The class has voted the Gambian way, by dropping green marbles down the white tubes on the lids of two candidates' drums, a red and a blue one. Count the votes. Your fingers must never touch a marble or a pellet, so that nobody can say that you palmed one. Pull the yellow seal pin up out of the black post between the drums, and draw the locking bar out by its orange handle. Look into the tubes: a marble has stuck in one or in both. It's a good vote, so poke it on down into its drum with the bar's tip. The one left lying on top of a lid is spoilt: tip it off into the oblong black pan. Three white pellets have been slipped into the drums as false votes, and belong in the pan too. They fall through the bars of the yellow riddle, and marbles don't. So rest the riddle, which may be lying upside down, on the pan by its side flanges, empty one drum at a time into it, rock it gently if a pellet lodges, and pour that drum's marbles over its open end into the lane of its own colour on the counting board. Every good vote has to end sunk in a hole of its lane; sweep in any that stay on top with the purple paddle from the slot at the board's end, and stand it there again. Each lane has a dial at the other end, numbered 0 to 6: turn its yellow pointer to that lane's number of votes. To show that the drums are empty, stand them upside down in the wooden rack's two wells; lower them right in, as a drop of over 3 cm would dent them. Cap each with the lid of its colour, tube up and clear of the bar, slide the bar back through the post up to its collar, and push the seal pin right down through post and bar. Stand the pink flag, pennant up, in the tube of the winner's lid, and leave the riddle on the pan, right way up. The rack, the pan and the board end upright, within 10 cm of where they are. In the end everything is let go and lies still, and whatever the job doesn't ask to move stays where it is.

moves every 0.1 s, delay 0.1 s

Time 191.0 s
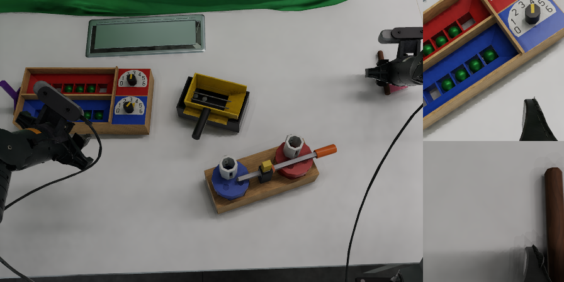C567 R596710382500587550600500499038 L431671329518582555583517447033

L481474467512470479500
L487480475509477483500
L493486480506484486500
L499493489503492490500
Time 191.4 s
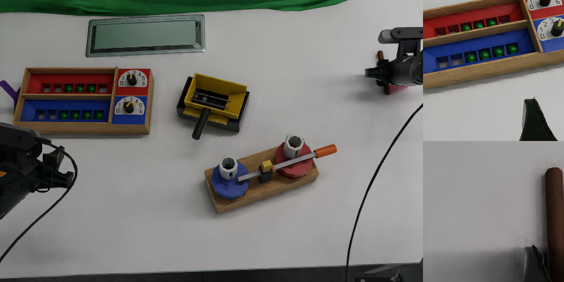C567 R596710382500587550600500499038 L423662318511569572598507479033

L503498495500497493500
L505500499499500496500
L505501500499501497500
L505501500499501497500
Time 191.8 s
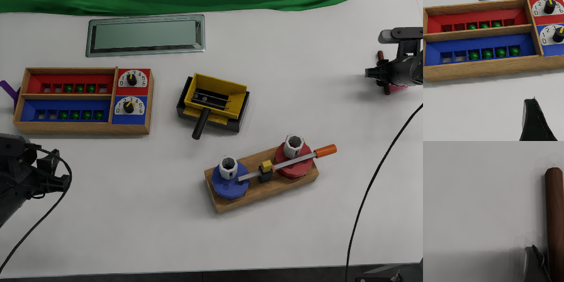C567 R596710382500587550600500499038 L423661316510566574599502485033

L505501500
L504501500
L503501500
hold
hold
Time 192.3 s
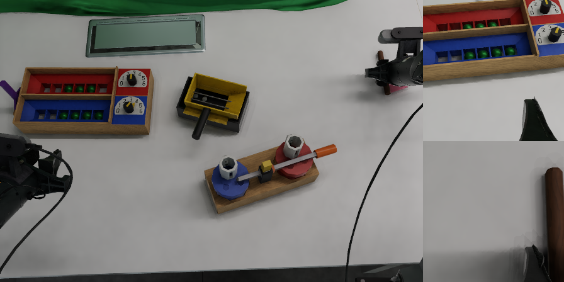C567 R596710382500587550600500499038 L423661316511567574599501484033

hold
hold
R500500500500500500461
R500500500500500500461
R500500500500500500477
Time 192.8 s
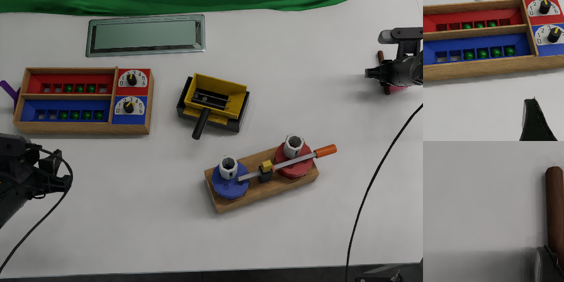C567 R596710382500587550600500499017 L424661316512566574599500484033

R500500500500500500489
R500500500500500500489
R500500500500500500489
R500491500
R500481500
R486466500500493495490
R472451501500485491490
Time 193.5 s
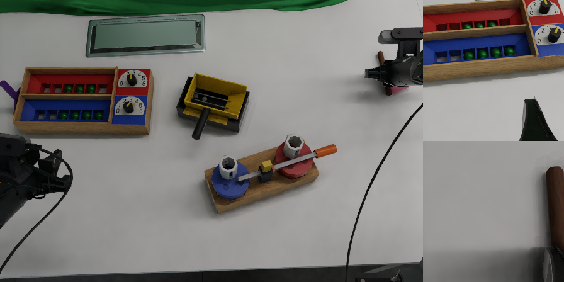C567 R596709381500587549600500500011 L424661316512566574599500484033

R456449501502475486490
R447454500502469482490
R443460496502466480490
R443464493502465479490
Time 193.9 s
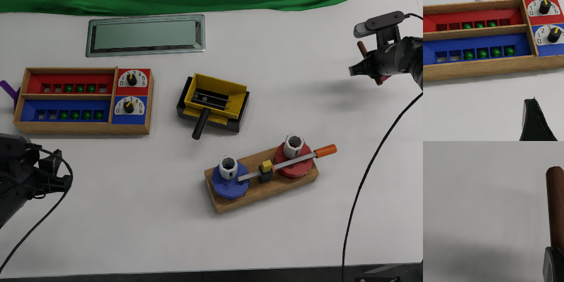C567 R581696381499587550595486527011 L424661316512566574599500484033

R445464490503465478490
R447465487504465477490
R450466483504465477490
R451468481504466477490
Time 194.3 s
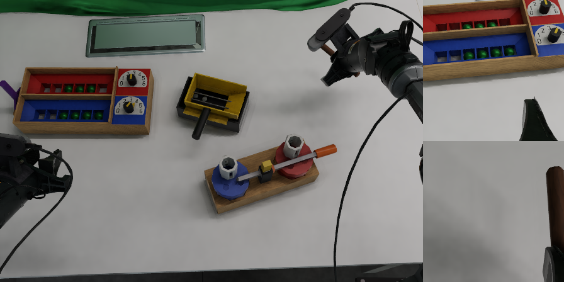C567 R560686378498585552571465561011 L424661316512566574599500484033

R453469478505467476490
R455470477506467476490
R457471475506467476490
R459472473507468476490
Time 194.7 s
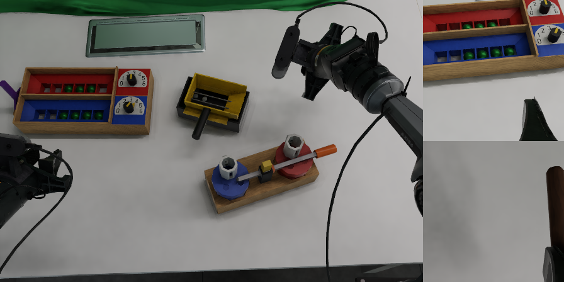C567 R543678370497583556531448579011 L424661316512566574599500484033

R462473471507468475490
R464474470508469475490
R468475468509469474490
R470477467509470474490
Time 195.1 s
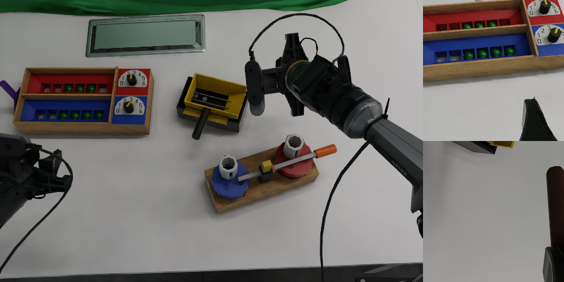C567 R527671360495579561485439578011 L424661316512566574599500484033

R473479466510470474490
R475480466510471474490
R478481466511471474490
R479481465512471474490
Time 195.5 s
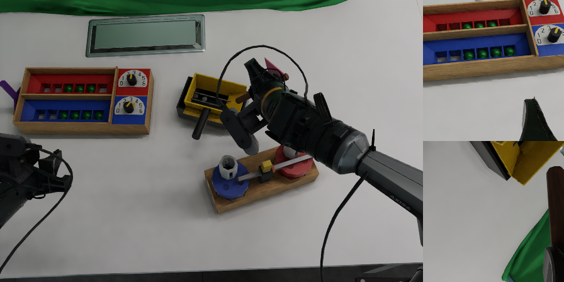C567 R516666347492574567442442558011 L424661316512566574599500484033

R482483465513472474490
R484483466514472474490
R486484466515473474490
R487484466516473474490
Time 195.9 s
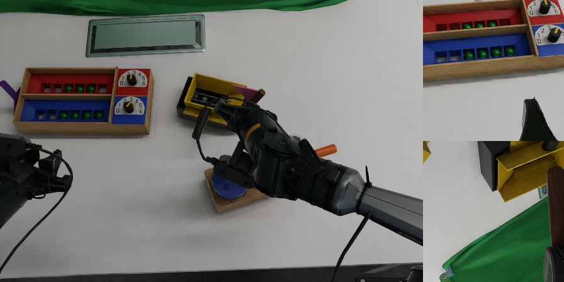C567 R507663334487567573413457524011 L424661316512566574599500484033

R489484467518474475490
R490484468519474475490
R492486471518476478490
R493487473518478480490
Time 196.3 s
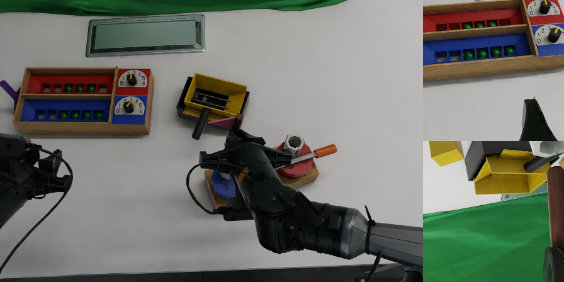C567 R502661321478559578403482487011 L424661316512566574599500484033

R497496483514486486490
R500504492510492492490
R503503500506498497490
R503499503504500499490
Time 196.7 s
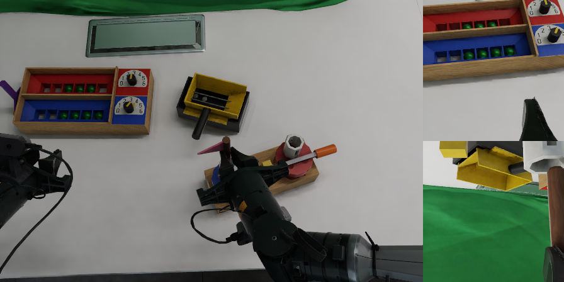C567 R500663314472552580406500467011 L424661316512566574599500484033

R502496503
R502495503
R502496503
R502495503
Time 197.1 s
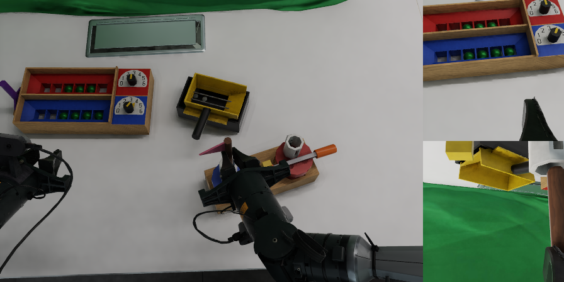C567 R500663314472552581406501467011 L424661316512566574599500484033

R502496503
R502497502
R502498502
R502498501
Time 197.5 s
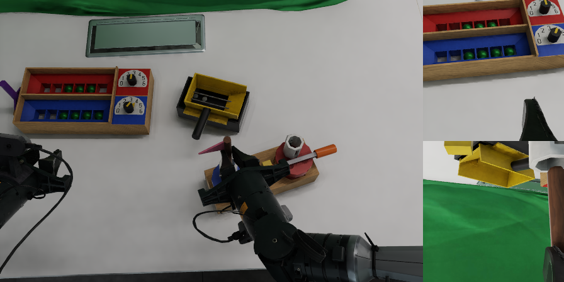C567 R500662314472550582406501467011 L424661316512566574599500484033

R502499501
hold
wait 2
R500503500500502501490
R500506500501504502490
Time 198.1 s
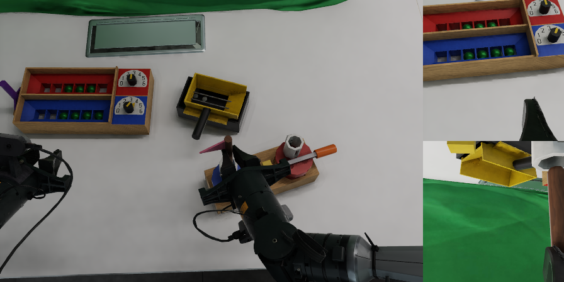C567 R500662314472550582405501467011 L424661316512566574599500484033

R500508500501503501490
R499511500
R498517500
R498522500
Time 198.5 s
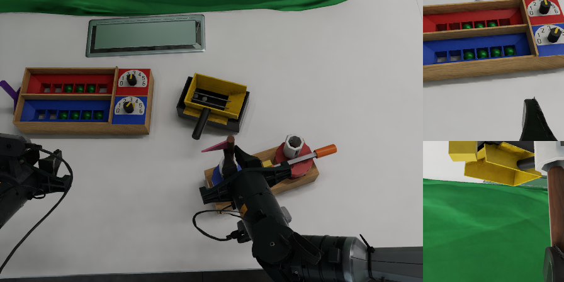C567 R501664315474549584404499471011 L424661316512566574599500484033

R497526500
R496527499
R495526499
R495525499
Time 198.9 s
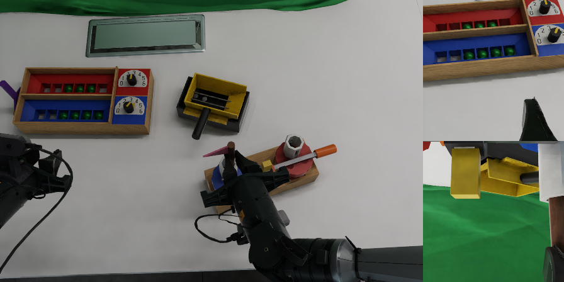C567 R501670315475548584404500472011 L424661316512566574599500484033

R496518499
R496512498
R497507498
R497506498
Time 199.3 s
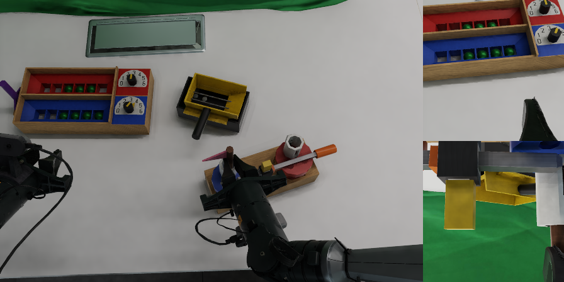C567 R501674315475548584404500471011 L424661316512566574599500484033

R498506499
R498506499
R498505499
R499503499
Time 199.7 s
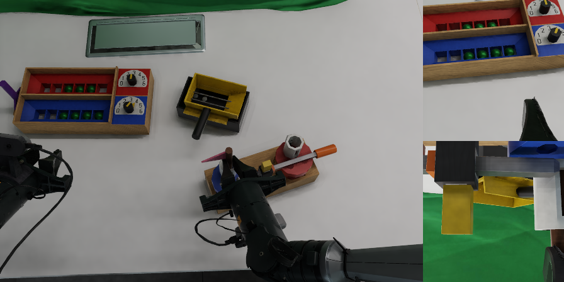C567 R500675315474549583404500470011 L424661316512566574599500484033

hold
hold
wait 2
R500500500500500500524
R500500500500500500524
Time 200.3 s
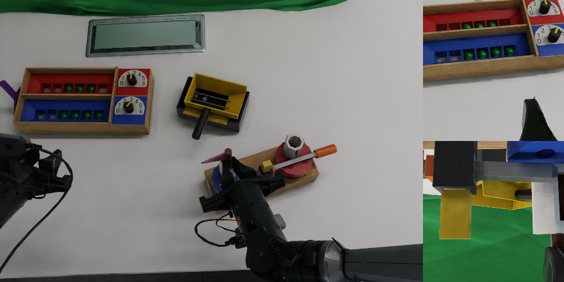C567 R500676315474549583405500470014 L424661316512566574599500484033

R500500500500500500517
hold
hold
hold
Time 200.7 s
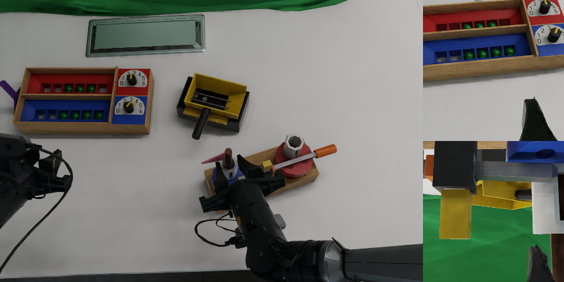C567 R500676315474549583405500470034 L424661316512566574599500484033

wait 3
R502496493
R504492485
R521484478
R539477475
R559477485
R571480495
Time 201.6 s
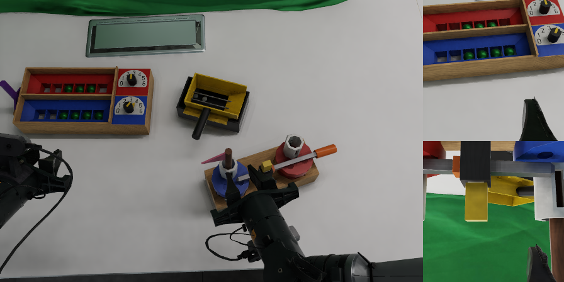C567 R507671308472549583405499468034 L424661316512566574599500484033

R568486513
R561491527
R545496534
R532498535
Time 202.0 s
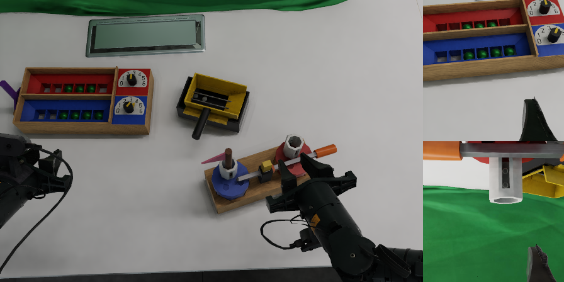C567 R529667313476549584404499472034 L424661316512566574599500484033

R519498530
R513498525
R507497515
R502497507
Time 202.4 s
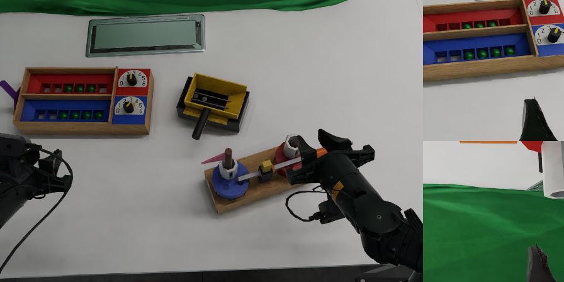C567 R536667324475549583404499472034 L424661316512566574599500484033

R499498502
R499498501
R500498501
hold
hold
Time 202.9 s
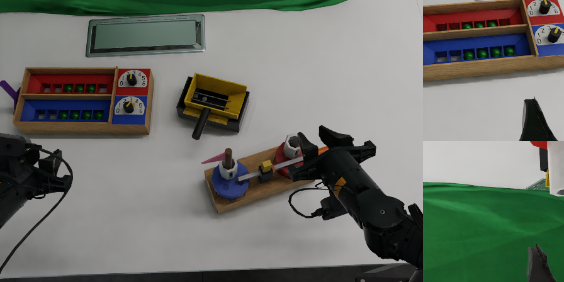C567 R536667324474549583404499470034 L424661316512566574599500484033

hold
hold
hold
hold
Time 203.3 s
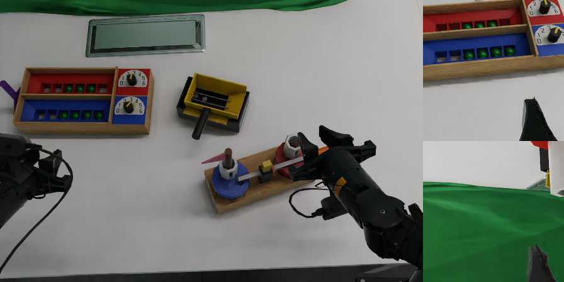C567 R536667325474549583405499470034 L424661316512566574599500484033

hold
hold
hold
hold
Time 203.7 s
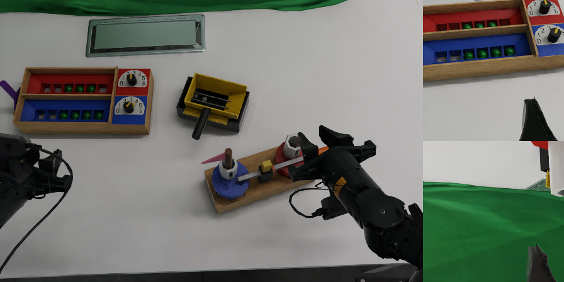C567 R536667325474549583405499470034 L424661316512566574599500484033

hold
hold
hold
hold
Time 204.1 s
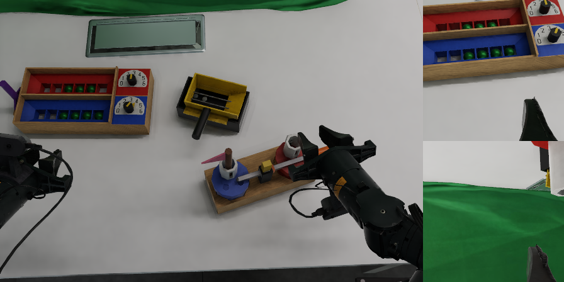C567 R536667325474549583405499470034 L424661316512566574599500484033

done
